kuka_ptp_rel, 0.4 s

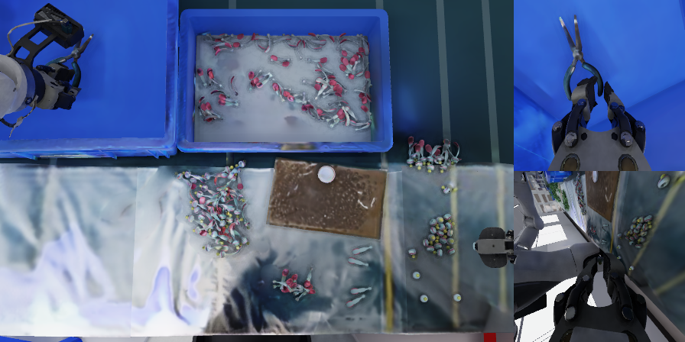R joints -108 -12 85 -87 44 -27 74, 249 -333 113, -1 87 -49, 0 -49 -87, 10. L joints 43 -47 -44 -71 36 -19 -60, 511 321 42, 28 -19 -94, -55 -83 0, 11. Camera 236 2 898, 16 0 -99, 1 -100 0

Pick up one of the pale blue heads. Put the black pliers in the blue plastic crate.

R: GRIP(0.0)
L: PTP_REL {A1 -0.08, A2 -1.22, A3 0.57, A4 2.67, A5 1.15, A6 -0.91, A7 1.75}
L: GRIP(0.0)
